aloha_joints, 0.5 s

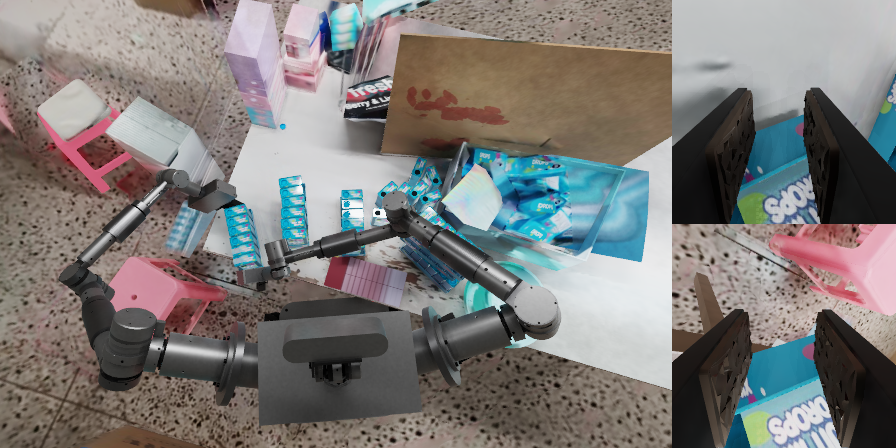R joints -13 121 9 -54 52 47 -82, 238 271 37, 16 46 -88, -16 89 43, 29. L joints 55 65 -50 -71 -93 62 -28, 490 320 39, -6 -54 -84, 14 -84 53, 22. Camera -4 -3 1340, 29 -2 -96, -8 -100 0
[0.954, 1.128, -0.879, -1.243, -1.625, 1.087, -0.491, 0.29, -0.230, 2.113, 0.161, -0.949, 0.912, 0.816, -1.429, 0.37]

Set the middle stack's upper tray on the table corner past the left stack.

[0.956, 1.151, -0.871, -1.209, -1.626, 1.079, -0.465, 0.27, -0.250, 2.134, 0.149, -0.905, 0.902, 0.792, -1.448, 0.36]
